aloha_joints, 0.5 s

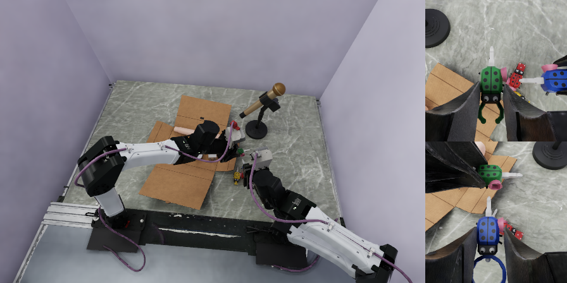R joints 56 30 24 -23 33 16, 193 -163 160, 86 32 -39, 35 -94 1, 31. L joints -55 99 64 8 14 6, 264 -121 159, 32 -86 -41, -94 -35 0, 26. Camera -173 -46 924, 53 2 -85, 8 -100 2
[-0.964, 1.723, 1.109, 0.140, 0.251, 0.110, 0.30, 0.976, 0.528, 0.427, -0.405, 0.567, 0.274, 0.35]

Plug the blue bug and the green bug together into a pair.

[-0.971, 1.711, 1.097, 0.136, 0.254, 0.105, 0.00, 0.976, 0.530, 0.428, -0.403, 0.577, 0.272, 0.00]
